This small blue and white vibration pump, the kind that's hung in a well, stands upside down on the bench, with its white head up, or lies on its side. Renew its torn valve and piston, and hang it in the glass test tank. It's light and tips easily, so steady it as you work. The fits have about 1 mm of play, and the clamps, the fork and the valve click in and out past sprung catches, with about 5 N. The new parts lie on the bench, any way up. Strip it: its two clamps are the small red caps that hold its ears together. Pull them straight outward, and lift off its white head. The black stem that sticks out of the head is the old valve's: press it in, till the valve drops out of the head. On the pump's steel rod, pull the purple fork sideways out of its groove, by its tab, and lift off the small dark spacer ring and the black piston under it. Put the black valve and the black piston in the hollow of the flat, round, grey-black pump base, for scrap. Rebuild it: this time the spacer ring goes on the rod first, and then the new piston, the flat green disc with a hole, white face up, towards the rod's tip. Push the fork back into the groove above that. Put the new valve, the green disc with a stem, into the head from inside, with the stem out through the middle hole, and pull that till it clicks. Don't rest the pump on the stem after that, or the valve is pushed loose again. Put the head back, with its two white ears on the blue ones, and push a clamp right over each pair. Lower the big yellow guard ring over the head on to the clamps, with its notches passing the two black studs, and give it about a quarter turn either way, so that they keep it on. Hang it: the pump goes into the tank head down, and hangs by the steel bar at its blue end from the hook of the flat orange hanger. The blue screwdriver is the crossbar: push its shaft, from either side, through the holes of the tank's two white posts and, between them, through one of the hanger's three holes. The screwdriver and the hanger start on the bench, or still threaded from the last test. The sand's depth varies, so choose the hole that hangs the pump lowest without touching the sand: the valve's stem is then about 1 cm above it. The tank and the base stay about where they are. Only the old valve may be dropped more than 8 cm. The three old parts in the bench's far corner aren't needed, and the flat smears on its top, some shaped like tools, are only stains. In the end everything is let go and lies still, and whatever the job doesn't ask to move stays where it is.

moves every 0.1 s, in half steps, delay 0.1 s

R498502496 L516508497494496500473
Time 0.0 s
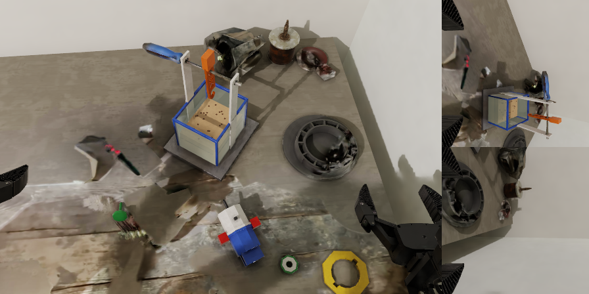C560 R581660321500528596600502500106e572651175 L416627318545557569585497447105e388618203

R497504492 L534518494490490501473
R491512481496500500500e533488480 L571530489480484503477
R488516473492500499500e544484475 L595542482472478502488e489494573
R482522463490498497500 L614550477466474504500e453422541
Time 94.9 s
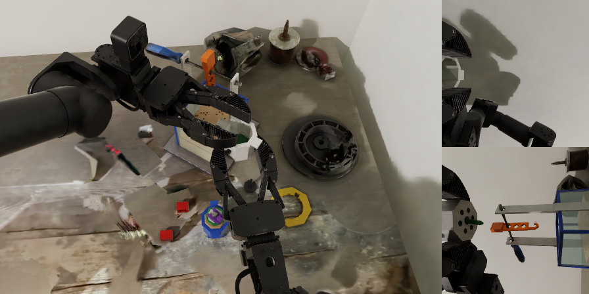C560 R506631327481483597402500480052e590649217 L508619323588499452452500412041e419586284

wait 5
L481498509
L465496520
L435498538498496498500
L415502548
L426550531495474488487
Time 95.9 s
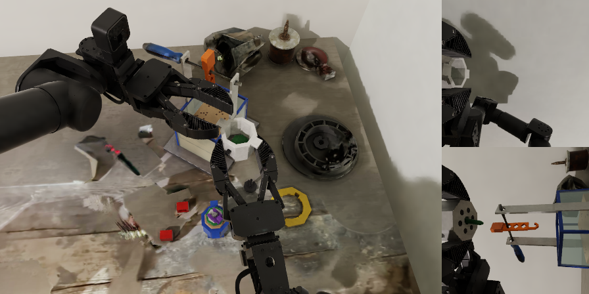C560 R506631327481483597402500480052e590649217 L498618327588498452452500412041e418589283

L449592509494456476487
L482620475488454475490
L518614463488452475500
L543572455491470483500e484562463
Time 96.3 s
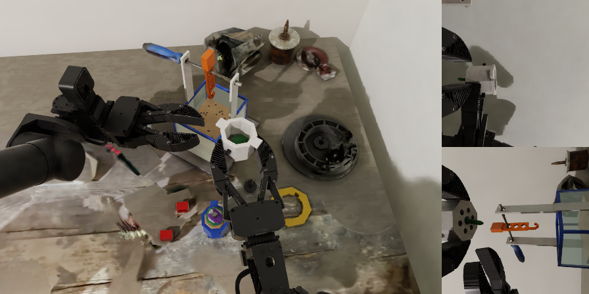C560 R506631327481483597402500480052e590649217 L491634330597482482482503402030e412601276

L553538459493484491500e493534480
L555494484500492494500
L559490486
L551486493
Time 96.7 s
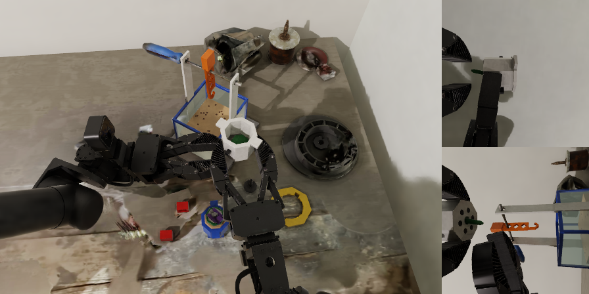C560 R506631327481483597402500480052e590649217 L501641324597476495495500400029e412608273

L543488493
L522494495
L508498495
hold
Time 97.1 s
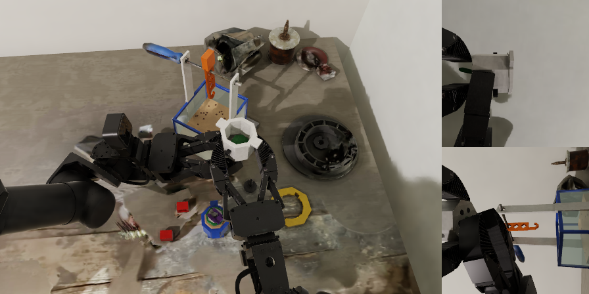C560 R506631327481483597402500480052e590649217 L508639324597476494494500400029e414607275

hold
L502500498500500500471
L502500498500500500471
L500500498500500500481
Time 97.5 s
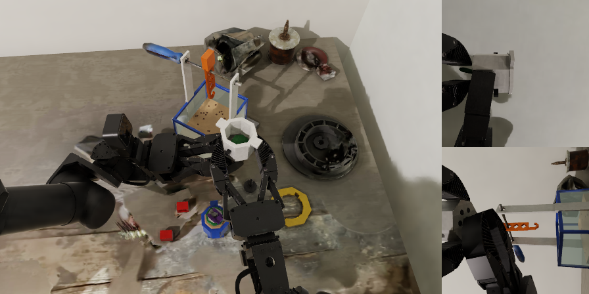C560 R506631327481483597402500480052e590649217 L508639324597476494494500400013e414607275

hold
hold
hold
L502500498499502492496
L504500498499502484496
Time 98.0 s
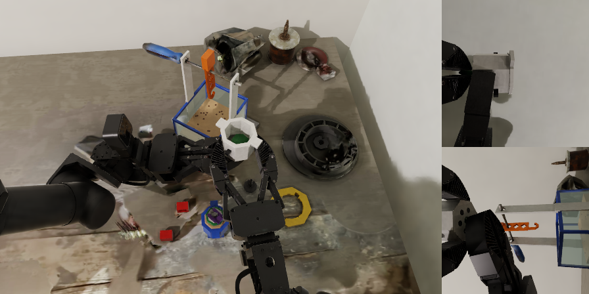C560 R506631327480483597402500480052e590649217 L508639323597474494494500400006e414608275

L506500498499500478496
L506502498498498476496
L506502498499498484496
L504504498498500494496
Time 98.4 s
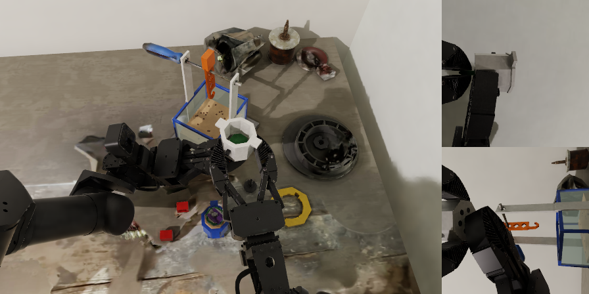C560 R506631327480483597402500480052e590649217 L509638323592461495494500400006e420616274

L500508498
L500514500
L500518500
L500522498
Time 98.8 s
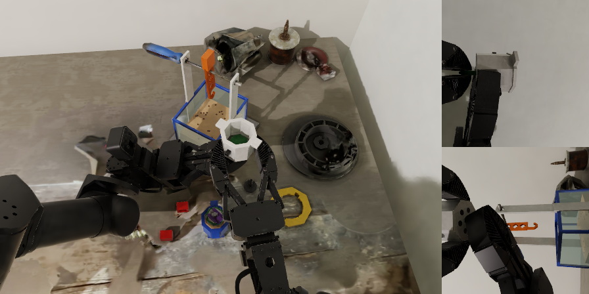C560 R506631327481483597402500480052e590649217 L509640323591459494494501400006e422618274

L500516498
R500494500 L500512500
R500492500 L498502500
R500492498 L498494500
